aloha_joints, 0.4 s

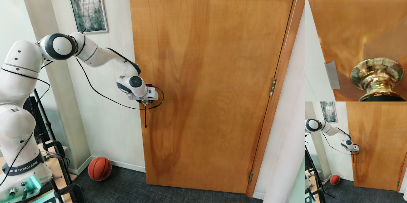R joints 19 31 -15 -106 91 149 -66, 728 122 -34, 52 52 -68, 68 -73 -4, 76. Camera 102 -777 431, 56 73 -39, 78 -63 -5
[0.339, 0.541, -0.262, -1.845, 1.583, 2.596, -1.149, 0.95]

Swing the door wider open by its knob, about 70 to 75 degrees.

[0.354, 0.495, -0.270, -1.913, 1.599, 2.634, -1.224, 0.99]
